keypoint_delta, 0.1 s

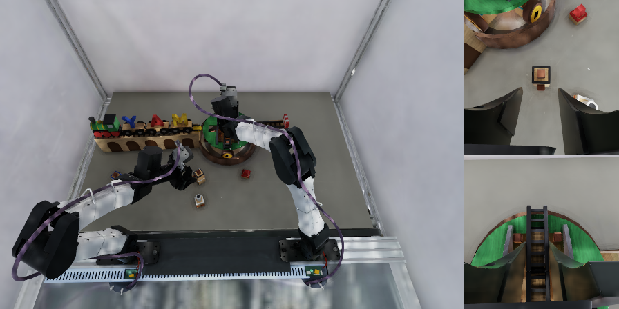R -5 794 703, 1 48 88, 100 -2 -1, 32. L -142 809 440, 70 51 50, 58 -1 -81, 51. Camera 902, 1 84 54, 100 -2 0

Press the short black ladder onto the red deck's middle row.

R500500500514500500486500500 L500500500503500496498500504
